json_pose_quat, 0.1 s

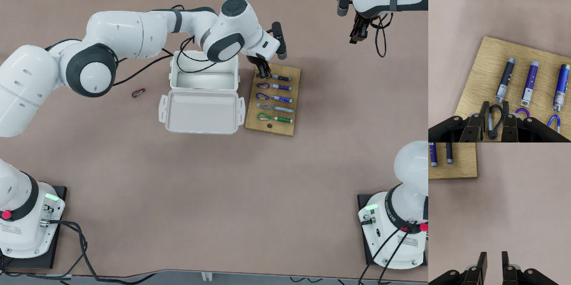R 547 -444 159, 0 0 -100, 98 -17 0, 23. L 486 -180 36, 4 -38 -92, -99 -12 0, 21. Camera -271 -11 1123, 41 1 -91, 3 -100 1
{"right": {"position": [0.547, -0.444, 0.159], "rotation": [0.001, 0.766, 0.643, -0.003], "gripper": 0.023}, "left": {"position": [0.486, -0.180, 0.036], "rotation": [0.131, 0.735, -0.649, 0.146], "gripper": 0.021}}

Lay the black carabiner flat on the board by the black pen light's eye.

{"left": {"position": [0.486, -0.179, 0.033], "rotation": [0.132, 0.736, -0.648, 0.145], "gripper": 0.000}}
